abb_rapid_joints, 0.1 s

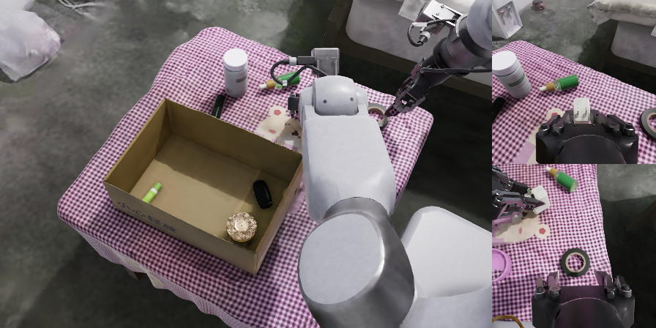R joints -24 31 -55 110 105 -16 54, 364 -222 67, 33 1 -94, 0 -100 -1, 61. L joints 12 -75 60 -68 -58 26 -4, 518 -146 54, 35 -54 -77, -83 -55 0, 26. Camera 284 457 869, 27 -43 -86, -85 -53 0
T_ROB_R: MoveAbsJ [-24.1,31.2,-54.8,110.1,105.3,-15.6,53.5], vmax, fine, tool0;
T_ROB_R: g_MoveTo 61.1;
T_ROB_L: MoveAbsJ [11.9,-75.5,59.8,-68.4,-58.4,26.1,-4.3], vmax, fine, tool0;
T_ROB_L: g_MoveTo 25.9;

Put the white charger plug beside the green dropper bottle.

T_ROB_R: MoveAbsJ [-23.9,31.3,-54.7,110.1,105.1,-15.5,53.5], vmax, fine, tool0;
T_ROB_R: g_MoveTo 62.7;
T_ROB_L: MoveAbsJ [11.6,-77.1,60.7,-65.1,-58.2,24.9,-3.2], vmax, fine, tool0;
T_ROB_L: g_MoveTo 11.7;
